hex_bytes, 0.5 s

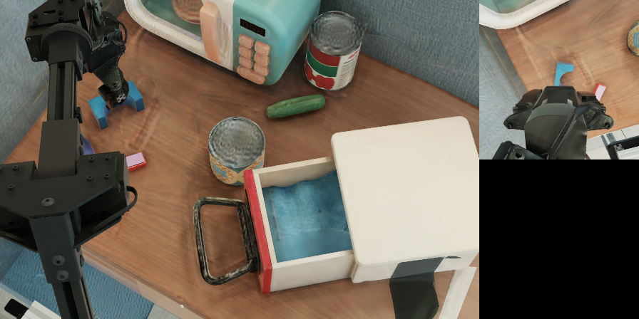R -161 781 471, 1 100 4, 61 2 -79, 49. Camera 853, 0 90 43, 100 0 0

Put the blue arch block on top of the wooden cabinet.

85C7B889B7F17E988A000
